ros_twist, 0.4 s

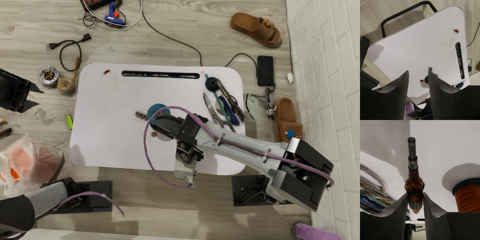R 176 -63 55, -3 -3 -100, 17 98 -4, 24. L 269 358 226, 28 5 -96, 87 -44 24, 30. Camera 54 -8 874, 21 -2 -98, -4 -100 2

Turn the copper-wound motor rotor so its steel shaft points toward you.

right_twist: {linear: {x: 0.000, y: -0.001, z: -0.043}, angular: {x: 0.01, y: -0.01, z: 0.02}}
right_gripper: {position: 0.000}
left_twist: {linear: {x: 0.000, y: 0.000, z: 0.000}, angular: {x: 0.00, y: 0.00, z: 0.00}}
left_gripper: {position: 0.031}
